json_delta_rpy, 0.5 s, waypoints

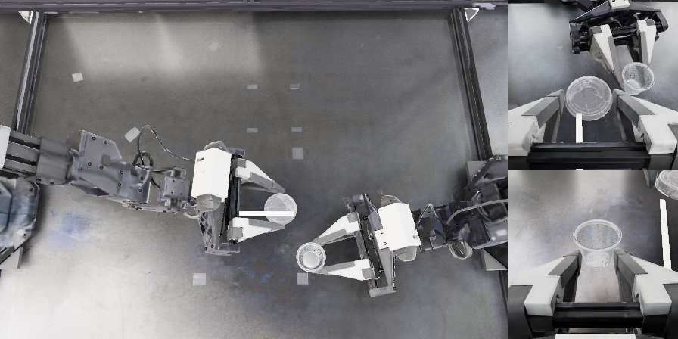R -78 -103 47, -19 92 -33, 98 20 0, 32. L -10 -41 102, -4 -91 -41, -100 4 1, 49. Camera -172 -11 774, 31 1 -95, 0 -100 -1

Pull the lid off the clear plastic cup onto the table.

{"right": {"position": {"x": -20.3, "y": -14.3, "z": -25.1}, "rotation": {"roll": -0.3, "pitch": -0.1, "yaw": 4.0}, "grip": 0.46}, "left": {"position": {"x": 7.0, "y": 10.4, "z": -75.2}, "rotation": {"roll": 1.4, "pitch": -0.4, "yaw": 1.9}, "grip": 0.76}}
